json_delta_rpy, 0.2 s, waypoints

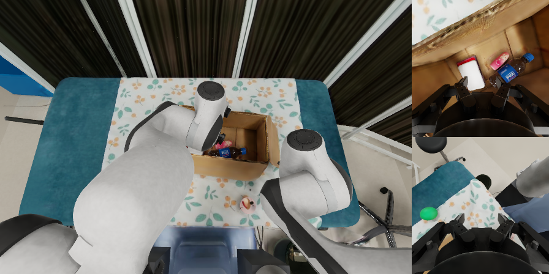R 313 -294 152, -25 -26 -93, -77 63 3, 85. L 532 -2 112, 1 2 -100, -50 -87 -2, 71. Camera 240 -1 850, 37 0 -93, 2 -100 1

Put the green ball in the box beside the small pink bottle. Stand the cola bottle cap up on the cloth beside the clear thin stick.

{"right": {"position": {"x": 10.3, "y": -30.8, "z": 7.0}, "rotation": {"roll": 2.1, "pitch": -1.5, "yaw": 2.5}}, "left": {"position": {"x": -0.5, "y": -15.2, "z": -0.4}, "rotation": {"roll": -1.0, "pitch": 0.4, "yaw": -6.0}}}
